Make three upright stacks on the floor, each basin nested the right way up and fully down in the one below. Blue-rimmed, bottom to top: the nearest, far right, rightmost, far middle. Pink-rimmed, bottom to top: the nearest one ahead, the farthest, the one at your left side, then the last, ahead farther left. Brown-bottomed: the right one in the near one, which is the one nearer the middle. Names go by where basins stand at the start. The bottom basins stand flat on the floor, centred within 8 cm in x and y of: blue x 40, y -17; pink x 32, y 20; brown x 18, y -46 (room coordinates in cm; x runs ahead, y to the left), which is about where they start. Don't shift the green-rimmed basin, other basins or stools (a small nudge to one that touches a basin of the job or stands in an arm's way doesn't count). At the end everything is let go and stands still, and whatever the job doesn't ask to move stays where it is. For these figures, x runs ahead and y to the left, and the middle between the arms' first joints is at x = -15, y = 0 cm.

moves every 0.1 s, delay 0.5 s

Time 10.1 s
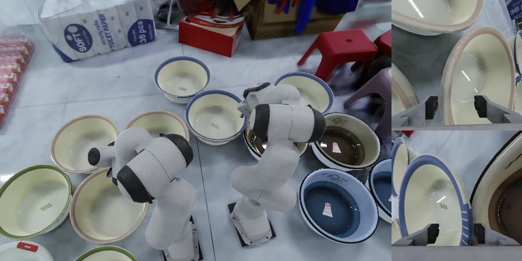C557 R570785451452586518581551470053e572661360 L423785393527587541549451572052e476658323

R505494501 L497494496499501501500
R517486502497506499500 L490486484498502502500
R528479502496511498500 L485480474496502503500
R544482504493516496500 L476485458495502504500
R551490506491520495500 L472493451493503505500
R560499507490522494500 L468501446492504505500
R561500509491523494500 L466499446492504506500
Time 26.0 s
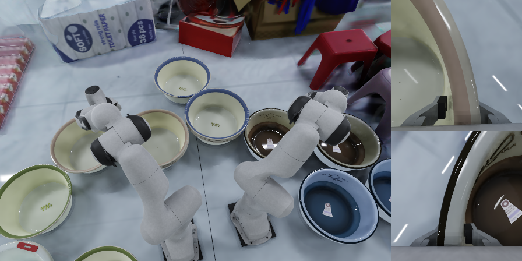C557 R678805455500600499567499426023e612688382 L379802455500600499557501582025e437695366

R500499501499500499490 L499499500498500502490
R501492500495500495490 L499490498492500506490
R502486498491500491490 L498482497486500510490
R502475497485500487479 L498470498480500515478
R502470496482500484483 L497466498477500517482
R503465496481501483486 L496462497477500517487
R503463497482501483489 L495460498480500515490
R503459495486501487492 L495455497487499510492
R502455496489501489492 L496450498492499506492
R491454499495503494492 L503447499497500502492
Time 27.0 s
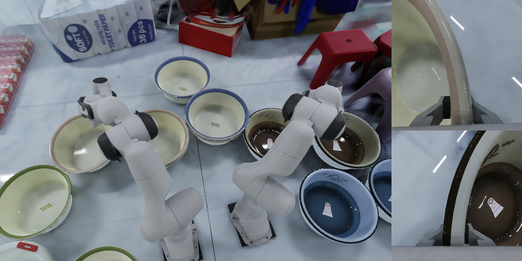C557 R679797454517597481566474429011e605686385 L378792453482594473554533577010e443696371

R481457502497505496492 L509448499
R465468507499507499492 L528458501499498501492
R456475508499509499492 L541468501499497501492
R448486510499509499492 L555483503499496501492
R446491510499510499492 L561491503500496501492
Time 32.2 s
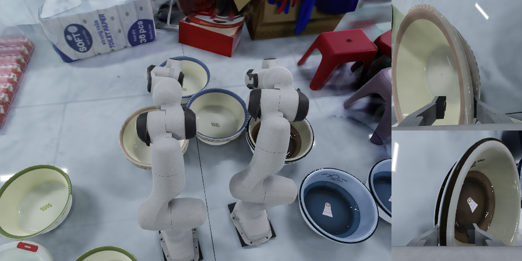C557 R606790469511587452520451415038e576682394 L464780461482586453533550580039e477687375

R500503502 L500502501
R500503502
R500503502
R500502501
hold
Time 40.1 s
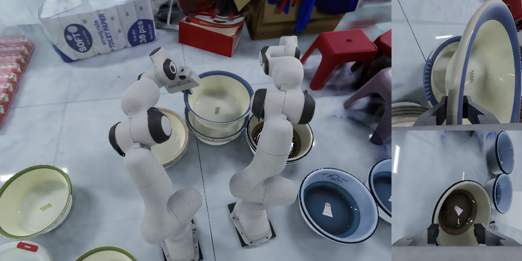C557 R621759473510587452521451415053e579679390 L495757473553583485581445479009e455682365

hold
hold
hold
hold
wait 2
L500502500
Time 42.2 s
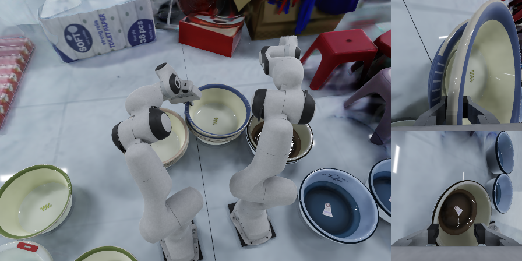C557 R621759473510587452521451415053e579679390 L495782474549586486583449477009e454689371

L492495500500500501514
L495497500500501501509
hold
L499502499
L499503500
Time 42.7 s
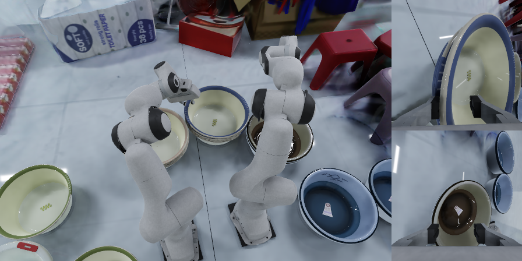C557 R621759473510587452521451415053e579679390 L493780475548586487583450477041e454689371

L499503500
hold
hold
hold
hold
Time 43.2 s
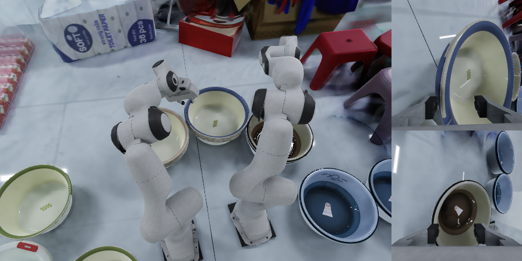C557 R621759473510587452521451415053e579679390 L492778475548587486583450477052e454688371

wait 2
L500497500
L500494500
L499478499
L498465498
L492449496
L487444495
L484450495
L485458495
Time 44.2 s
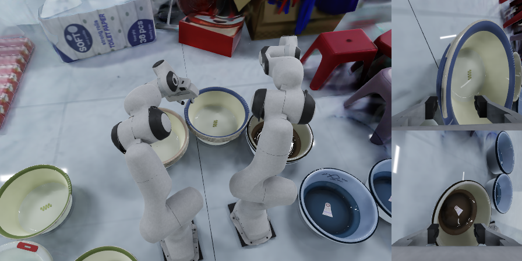C557 R621759473510587452521451415053e579679390 L492778475547587487584451476052e454688370

L492478496
L496489497
L500497498
L501498499
L500498499
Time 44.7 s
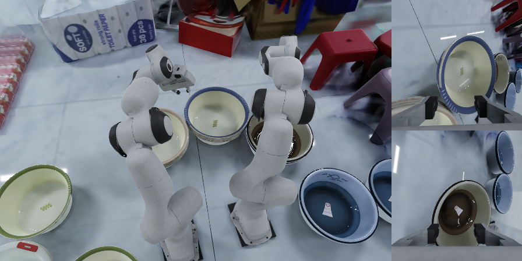C557 R621759473510587452521451415053e579679390 L485752473547587487584451477052e456680364

L500498499
L500498499
L500498499
hold
hold
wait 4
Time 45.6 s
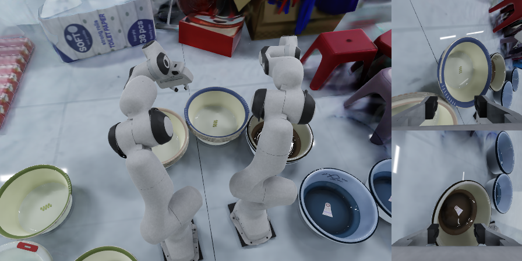C557 R621759473510587452521451415053e579679390 L484749473547587486584451477052e457679362

hold
hold
hold
hold
hold
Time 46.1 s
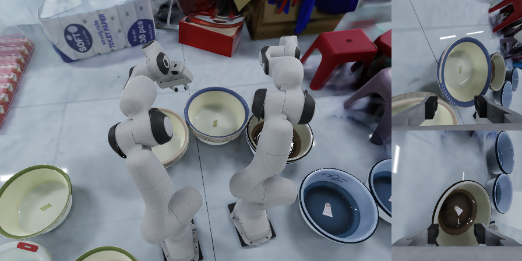C557 R621759473510587452521451415053e579679390 L484749473548587486584451477052e457679362

hold
hold
hold
hold
hold
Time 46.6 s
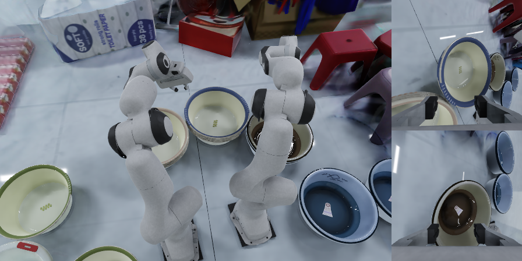C557 R621759473510587452521451415053e579679390 L484749473548587486584451477052e457679362

done
